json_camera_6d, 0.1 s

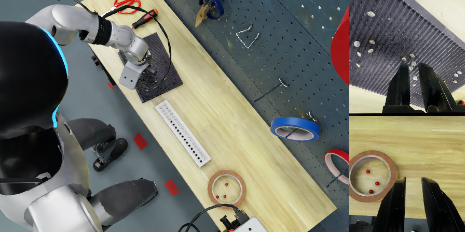R 171 259 727, 55 -22 80, 61 76 -21, 17. L -91 -147 925, 3 13 99, -88 -47 9, 11. Camera 873, 0 -28 -96
{"right": {"position": [0.171, 0.259, 0.727], "rotation": [0.566, -0.610, -0.555, 0.612, 0.761, -0.213], "gripper": 0.017}, "left": {"position": [-0.091, -0.147, 0.925], "rotation": [-0.478, 0.872, -0.102, -0.878, -0.471, 0.090], "gripper": 0.011}}

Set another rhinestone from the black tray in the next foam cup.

{"right": {"position": [0.171, 0.259, 0.727], "rotation": [0.567, -0.609, -0.554, 0.612, 0.762, -0.212], "gripper": 0.017}, "left": {"position": [-0.090, -0.149, 0.925], "rotation": [-0.463, 0.881, -0.095, -0.886, -0.457, 0.083], "gripper": 0.010}}
